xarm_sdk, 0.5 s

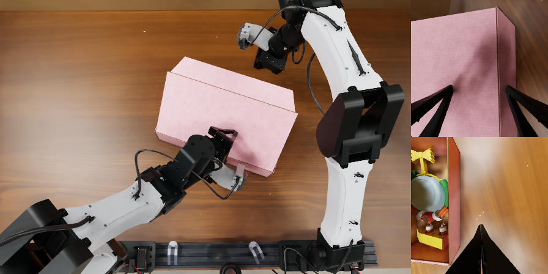R 477 -114 121, 5 35 -93, 95 -32 -7, 0. L 256 -28 98, 51 -62 -59, -58 26 -77, 89. Camera 65 30 788, 30 0 -95, -1 -100 0
right.set_servo_cartesian([477.3, -114.3, 120.8, -175.8, -20.4, 70.0])
right.set_gripper_position(0)
left.set_servo_cartesian([256.5, -28.3, 97.8, -127.3, -13.2, -130.5])
left.set_gripper_position(808)

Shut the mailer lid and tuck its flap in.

right.set_servo_cartesian([448.0, -110.8, 112.8, -176.8, -20.0, 68.8])
left.set_servo_cartesian([265.5, -33.3, 88.7, -141.8, -19.7, -126.1])
left.set_gripper_position(815)
